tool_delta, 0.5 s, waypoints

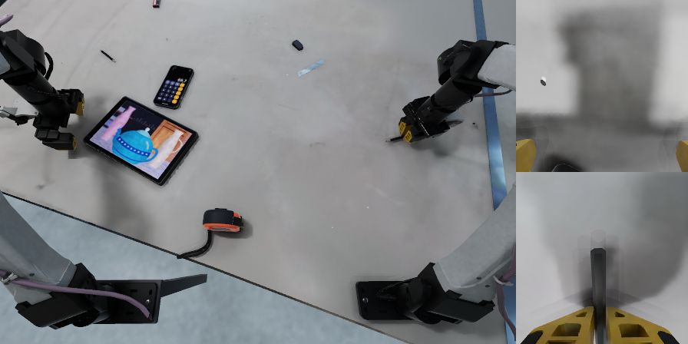R 404 544 325, -2 100 -2, 28 -1 -96, 6. L -485 537 338, -16 99 -1, -9 0 100, 94. Camera 561, 1 93 37, 100 -1 0

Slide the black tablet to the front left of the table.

R501504502500500500494 L510498510502500502500
